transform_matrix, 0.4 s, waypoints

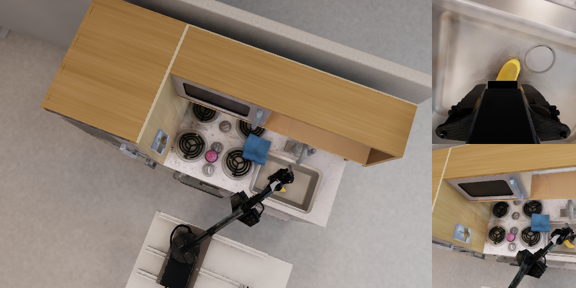R 350 -259 22, -1 1 -100, 24 -97 -1, 41. Camera 171 -56 1433, 16 6 -98, 33 -94 -1
matrix: 0.970 0.244 -0.005 0.350 0.244 -0.970 0.007 -0.259 -0.003 -0.008 -1.000 0.022; gripper: 0.041

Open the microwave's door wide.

matrix: 0.973 0.207 0.101 0.347 0.208 -0.978 0.002 -0.238 0.099 0.019 -0.995 0.161; gripper: 0.042
